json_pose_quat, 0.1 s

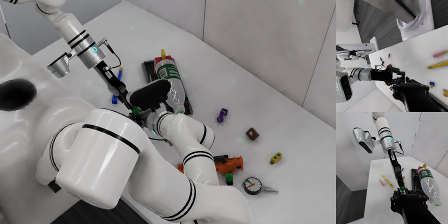R 316 84 95, 22 76 -61, 97 -24 4, 25. L 315 108 113, 12 -72 -69, 21 70 -69, 8. Camera -194 -531 1012, 47 46 -75, 70 -71 0
{"right": {"position": [0.316, 0.084, 0.095], "rotation": [0.256, -0.701, -0.560, -0.360], "gripper": 0.025}, "left": {"position": [0.315, 0.108, 0.113], "rotation": [0.095, 0.073, 0.916, -0.383], "gripper": 0.008}}

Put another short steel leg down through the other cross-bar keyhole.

{"right": {"position": [0.315, 0.078, 0.099], "rotation": [0.254, -0.702, -0.560, -0.359], "gripper": 0.024}, "left": {"gripper": 0.000}}
